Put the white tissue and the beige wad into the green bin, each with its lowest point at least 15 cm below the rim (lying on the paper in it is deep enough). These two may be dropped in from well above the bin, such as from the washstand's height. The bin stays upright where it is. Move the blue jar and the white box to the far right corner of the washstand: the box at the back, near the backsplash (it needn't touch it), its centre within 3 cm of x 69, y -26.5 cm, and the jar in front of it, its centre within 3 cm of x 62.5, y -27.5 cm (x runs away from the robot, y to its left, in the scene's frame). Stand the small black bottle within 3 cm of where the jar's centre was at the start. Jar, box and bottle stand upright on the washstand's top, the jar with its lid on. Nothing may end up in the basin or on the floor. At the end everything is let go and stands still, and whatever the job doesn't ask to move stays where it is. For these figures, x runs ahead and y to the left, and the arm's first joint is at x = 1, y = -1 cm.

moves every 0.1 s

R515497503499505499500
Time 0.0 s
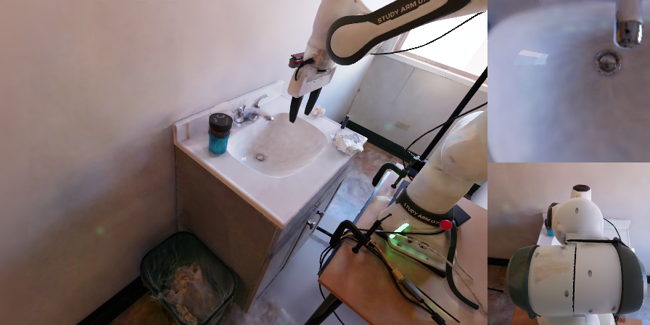C541 R562604436500600497568503573080e646488370

R529495505498511498500
R553492510499520497500
R572487512500526497500
R585486513502531498500
R590486511504533499500
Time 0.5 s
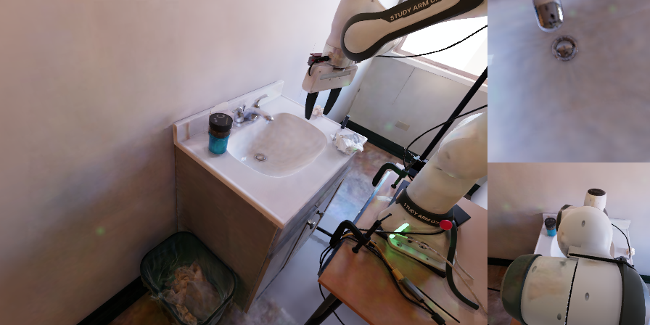C541 R581603442501600495585502553080e652488364

R592491507504533500500
R592495503504533500500
R589505499502533499500
R586512496501533498500
R567520495500528497500
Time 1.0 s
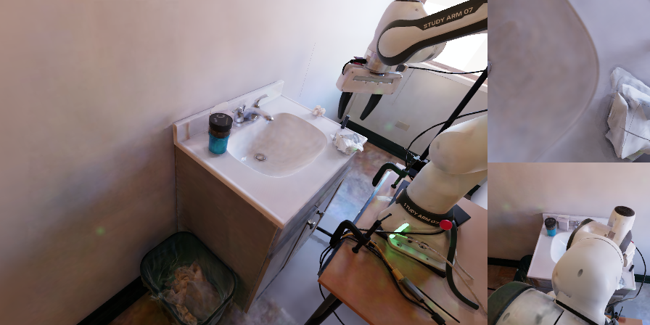C541 R612604446499600496599501515080e660492349

R549525495500523497500
R527518497501515498500
R514511500501509498500
R507504502501505499500
R505500504502503499500
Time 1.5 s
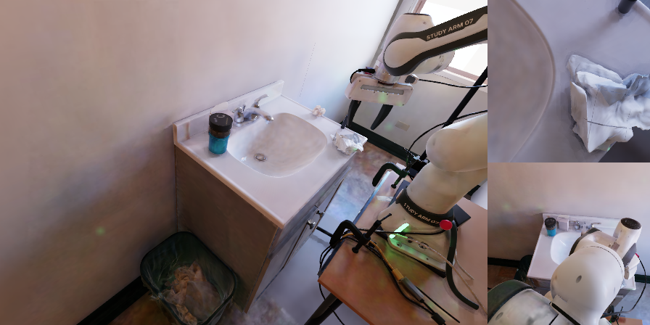C541 R621610444500600495600500500080e659493346

R505500504502502499500
R505500504
R505500503
R503500501
R502500501
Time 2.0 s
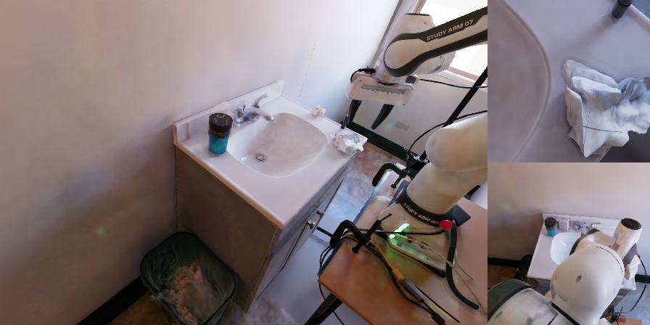C541 R622610445501600497600499498080e658492347

hold
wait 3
R499513502499503500500
R499526504499506499500
R499541506498508499500
R499550508497510499500
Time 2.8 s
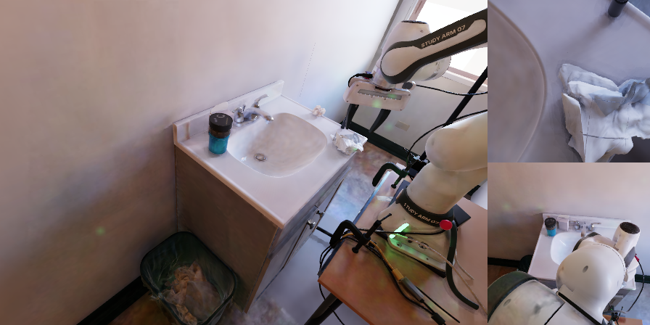C541 R622614446500600498600500494080e657491349

R499552507497507498500
R499551505497504499500
R499544503497502499500
R499537501
R499531501
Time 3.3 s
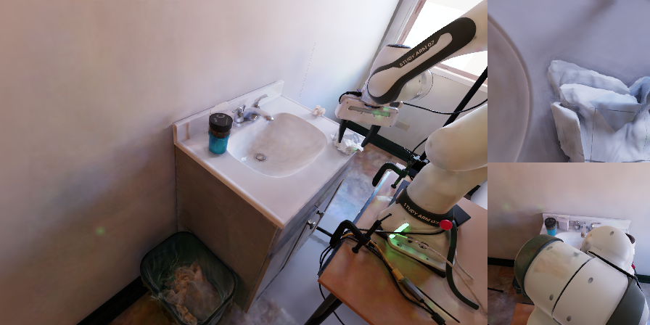C541 R622632447501600496599499488080e649488368

R499528501
R499520501
R499513501
R499507501
R499503502
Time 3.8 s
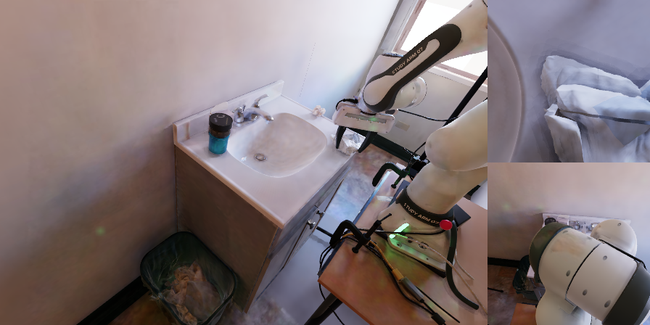C541 R622638447501600496599499488080e646488376

R498500502499500500494
R498497502500500500494
R498496502500500500488
R499495500499500500488
R499494499499500500488
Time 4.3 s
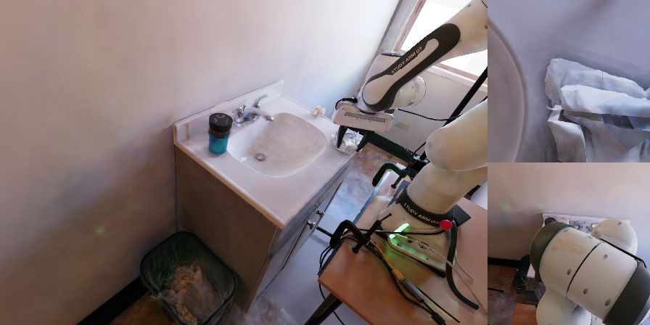C541 R622637448501600496599499488066e646488376

R500494498499500500488
R500494497499500500488
R501495496498501499488
R501496495498501499488
R501496494498500499488
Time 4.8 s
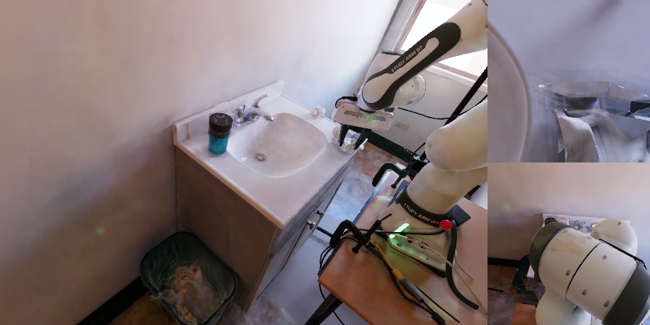C541 R621636449501600497599499487044e646488376

R501498493498500499488
R501498493498500500488
R500499494499500500488
R500500496499500500488
R499500497500500500488
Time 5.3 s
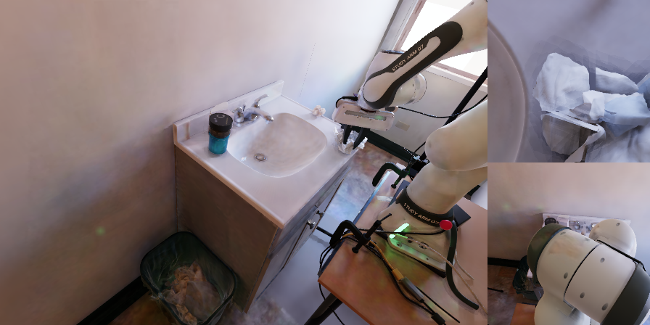C541 R622636448502600495599498488027e647488374

R500500497500500500488
R500500498500500500488
R500500498500500500488
R500500498500500500494
R500500499500500500494
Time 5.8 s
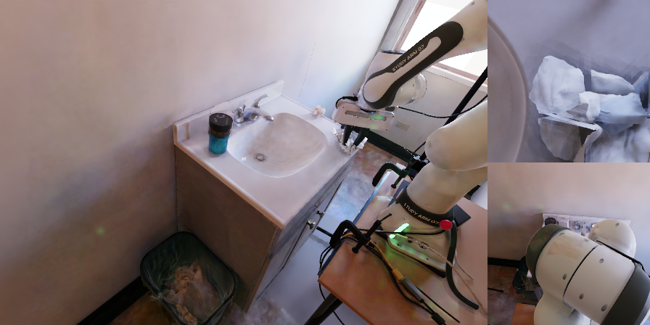C541 R622636448502600495599498488025e647488373

R500500499500500500494
R500500500500500500504
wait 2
R500484500
R499468500
R488447498498493502500
R475432498497486504500
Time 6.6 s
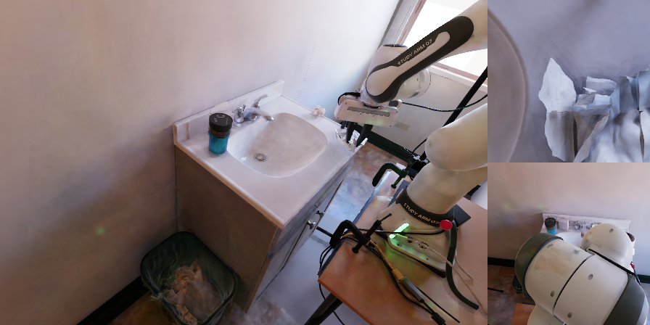C541 R621629445503600492599496490024e650488367

R450436491496477506500
R432446483496472507500
R419465475496469507500
R415478471495469506500
R414488469495469505500
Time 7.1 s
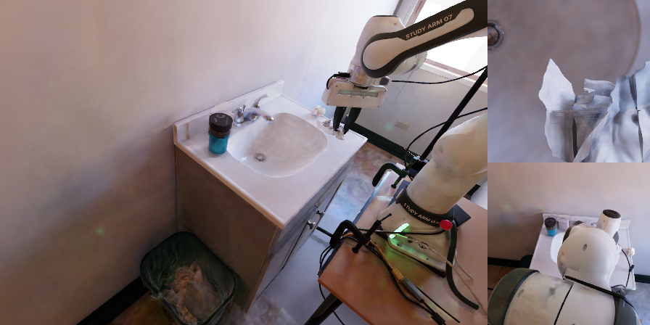C541 R600613436500599487598502518024e656490357

R414493470495470505500
R413498470495470505500
R412500470495470504500
R411502470496470504500
R409503470496470504500
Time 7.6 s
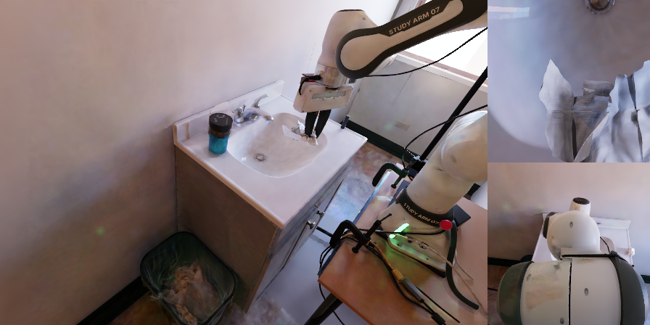C541 R568611418502599483584508554024e650488365

R408504469497470505500
R407504469497470505500
R406505468498470505500
R404506467499470505500
R404507467500469505500
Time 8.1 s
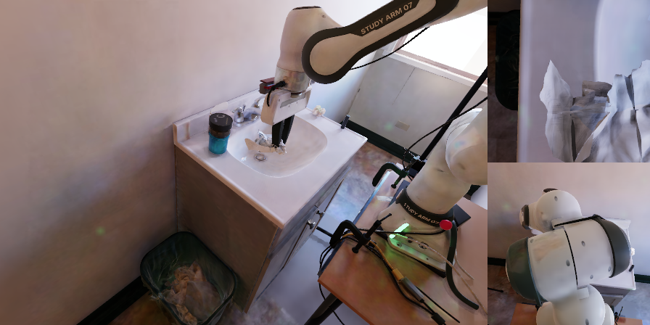C541 R543611402504598482562511578024e636488374

R404509468501469505500
R404512468503469505500
R403515468504470505500
R403520468505470506500
R402524468505471506504
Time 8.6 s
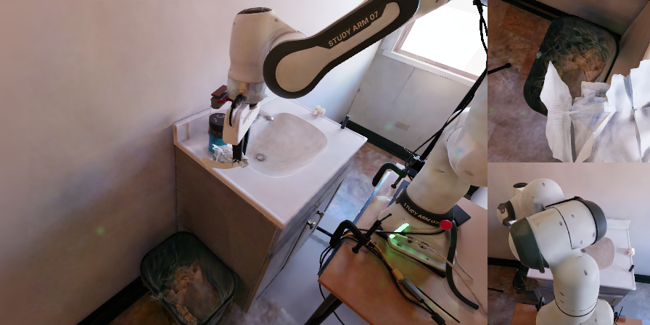C541 R511613383506599489527509596024e615495381

R403532468506472506500
R404538468507473506500
R417538474507477506500
R428537480507481506500
R448526492505487505500
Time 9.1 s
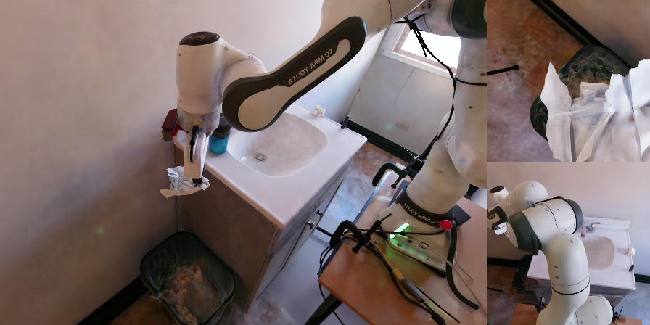C541 R488623369504600497499503600023e595507383

R463516501503492504500
R474508507502495504500
R480504509502496503500
R483503509502496503540
R485504507502496503540
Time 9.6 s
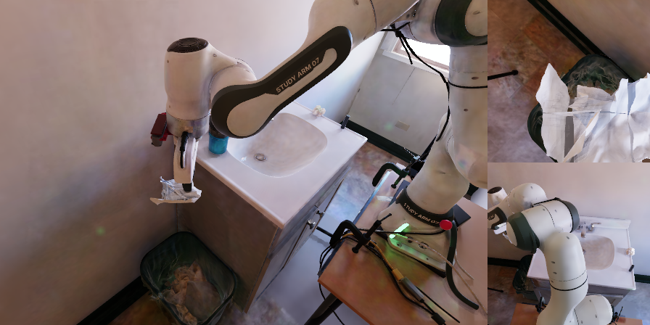C541 R483625369502600499495502600046e590511383

R487505505502497502540
R491506502501498502524
R494504500500499501511
R497502500
hold
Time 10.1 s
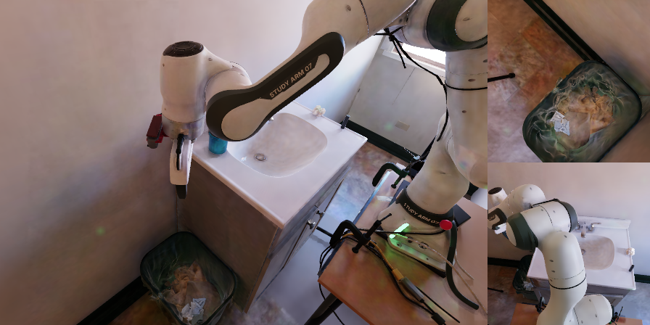C541 R480627370501600500493500600079e588513383

R500498500
R501498500
R502499500
R502499500
R502499500
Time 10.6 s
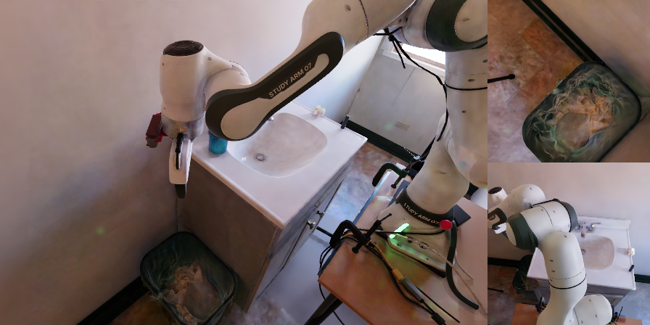C541 R479627370500600500493500600079e588513383

R502499500
R502499500
R502499500
R502499500
R502499500
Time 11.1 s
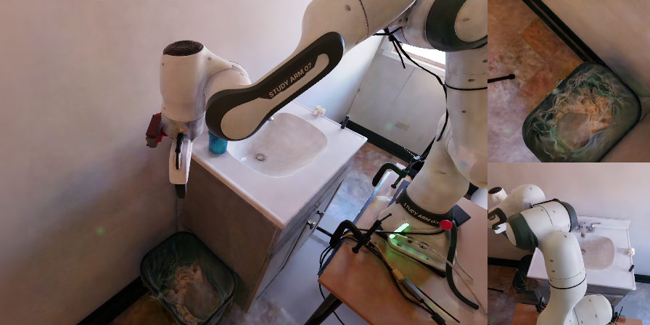C541 R479627370500600500493500600079e588513383

R502499500
R502499500
R502499500
R502499500
R502499500
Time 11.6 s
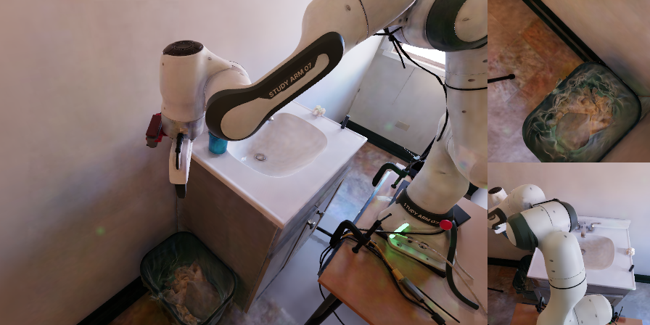C541 R479627370500600500493500600079e589513383

R502499500
R509490510498498499500
R516480520495495498500
R527465536491491497500
R536453548488489497500
R541447556486487499500
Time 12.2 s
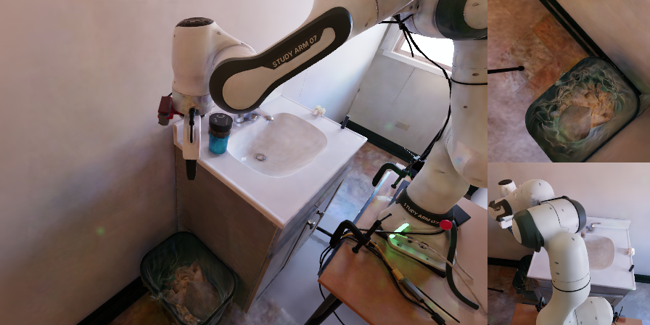C541 R484617382502600491486509599079e595508387

R544446557485485502500
R547451557485485506500
R548456556485485509500
R549465557487486513500
R550470559488487515500
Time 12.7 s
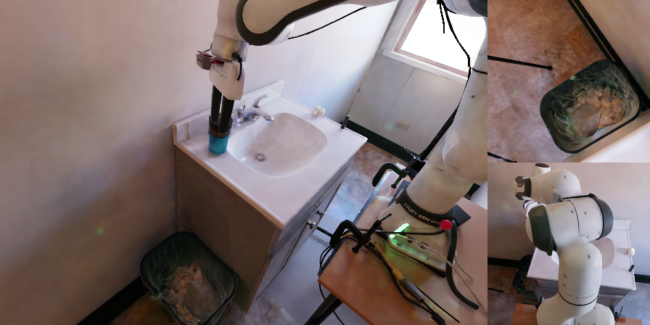C541 R497601405496597474470523592079e610499392

R550479561489489519500
R549484562490491521500
R546494565492493524500
R542500568493494526500
R534512569495495530500
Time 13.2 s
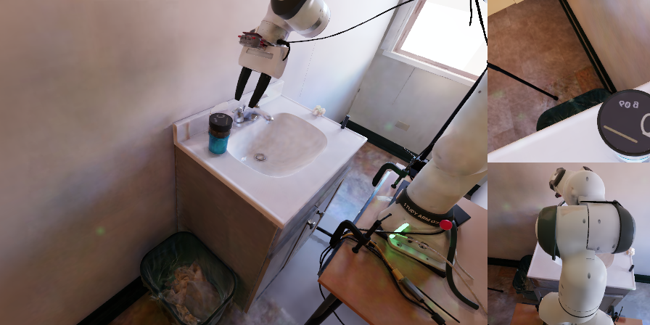C541 R516596435471587459453524585079e624494394

R526521571496496532500
R511534564497497535500
R496544560498498536500
R480547541499498531500
R469546525499498526500
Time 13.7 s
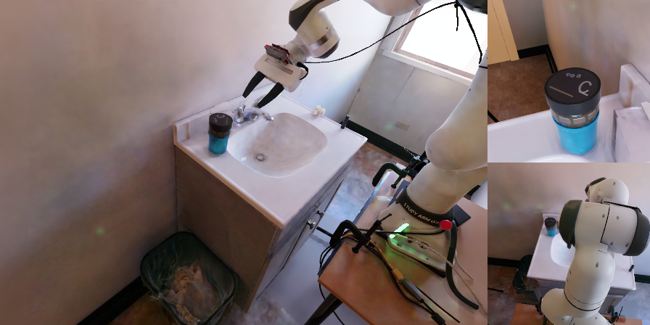C541 R522608456440566455445507583079e625499407

R469530514499498518500
R473514509500498511500
R480503509501499506500
R485496509501500504500
R488496508501500503500
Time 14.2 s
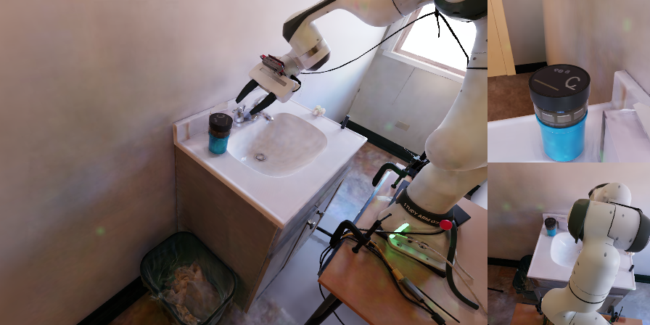C541 R517613457434559453443501582079e622504414

R490498507500500503500
R493501506
R495503504
R497504503
R499502501
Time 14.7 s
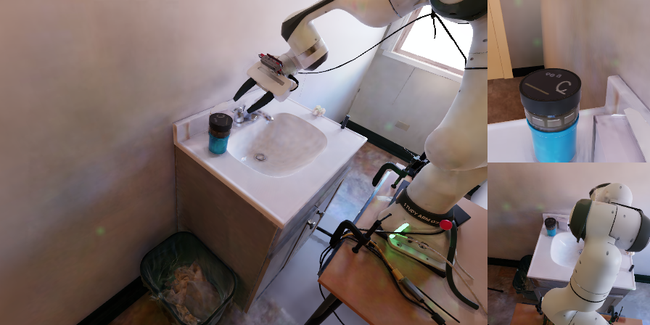C541 R515613459433557453443500582079e622505416

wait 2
R500498499
R501498499
R501499499
R502499499
R502499499
R502499499
R502499499
R494499494
R486498490500501500500
R478498485
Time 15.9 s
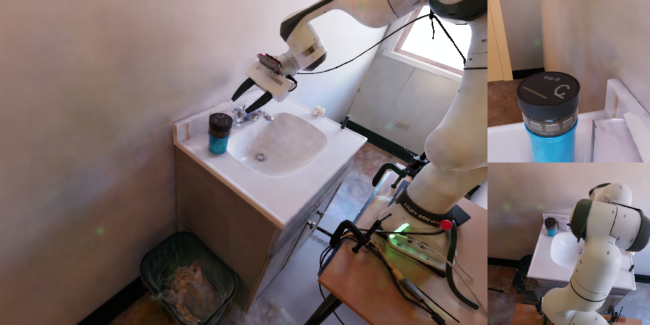C541 R513613458432556453443500582079e621506416

R473500483
R472502483501502498500
R472504484500503498500
R478510488499503498500
R484516492499502498500
